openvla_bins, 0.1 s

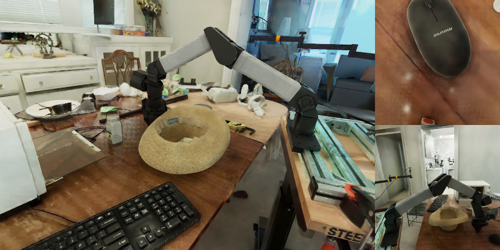R -134 8 871, -12 67 73, 97 -8 24, 48. Camera 389, 5 -91 -41

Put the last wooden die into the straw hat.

127 129 129 128 128 128 167
